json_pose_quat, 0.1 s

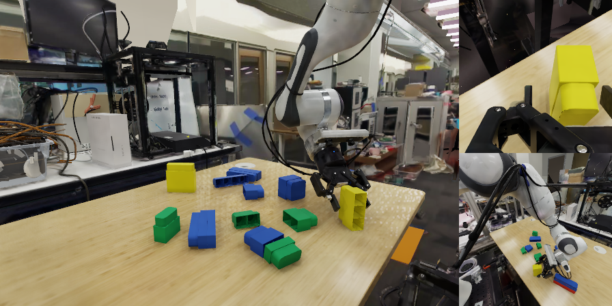R 408 -87 49, -71 34 -62, 44 90 -1, 75. Camera 106 499 316, 79 -58 -21, -59 -81 -1
{"arm": {"position": [0.408, -0.087, 0.049], "rotation": [0.426, -0.203, -0.877, -0.095], "gripper": 0.075}}

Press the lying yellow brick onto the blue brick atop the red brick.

{"arm": {"position": [0.407, -0.087, 0.050], "rotation": [0.429, -0.206, -0.874, -0.098], "gripper": 0.034}}
